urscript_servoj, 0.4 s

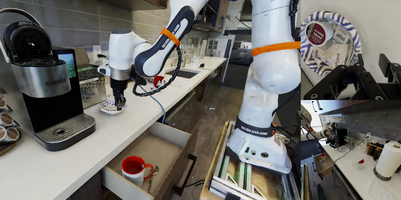R joints 9 13 14 -128 -32 148 -12, 541 210 271, 22 -14 -96, -84 47 -26, 34. Camera 72 659 590, 49 -77 -40, -83 -56 6
servoj([0.1639, 0.2259, 0.2502, -2.2332, -0.5629, 2.5831, -0.2159])
rq_move(158)

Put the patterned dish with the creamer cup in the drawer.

servoj([0.1527, 0.2639, 0.2344, -2.2027, -0.5910, 2.6115, -0.2455])
rq_move(157)
